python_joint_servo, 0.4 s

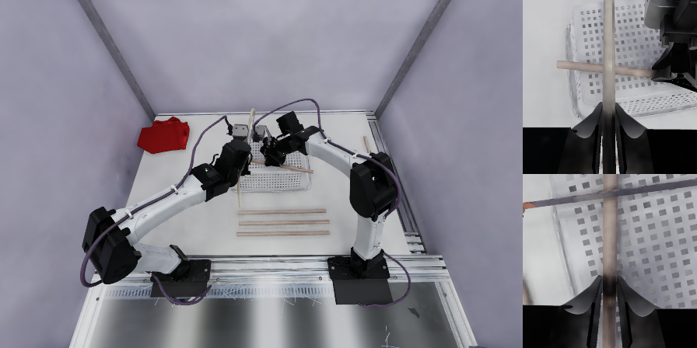R joints 31 113 89 -33 -30 -36, 379 -2 124, 17 68 -71, 97 -24 0, 14. L joints -44 80 61 -18 -30 -21, 328 87 211, 85 -13 -52, -14 -99 2, 11. Camera -114 14 860, 51 1 -86, -1 -100 -2
right.servo_j([0.533, 1.968, 1.557, -0.570, -0.519, -0.632])
right.gripper.move(0.014)
left.servo_j([-0.773, 1.389, 1.070, -0.321, -0.524, -0.364])
left.gripper.move(0.011)

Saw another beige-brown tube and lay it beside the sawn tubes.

right.gripper.move(0.000)
left.servo_j([-0.780, 1.332, 1.028, -0.389, -0.505, -0.353])
left.gripper.move(0.000)
